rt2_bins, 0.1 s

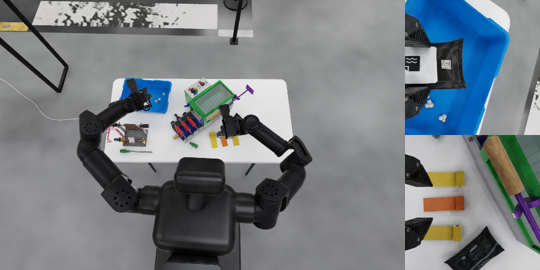R 413 -125 130, 18 5 -98, 25 -97 0, 50. L 636 397 114, 49 18 -85, 38 -92 2, 58. Camera -40 -22 1294, 36 2 -93, 6 -100 0

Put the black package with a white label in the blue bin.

0 128 128 128 128 128 128 135 137 137 129 131 124 124 135
